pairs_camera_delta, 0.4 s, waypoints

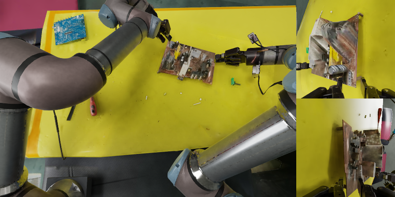R 331 -190 781, -86 -7 51, -47 -27 -84, 29. L 86 -287 793, 64 47 61, -66 -7 75, 35. Camera 748, 2 -27 -96

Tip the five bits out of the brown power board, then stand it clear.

R: position x=+23 y=+5 z=-79 rotation rx=+0.4 ry=+0.3 rz=+0.4 grip=+1 | L: position x=-35 y=-11 z=-70 rotation rx=+0.2 ry=+0.1 rz=-0.1 grip=-1
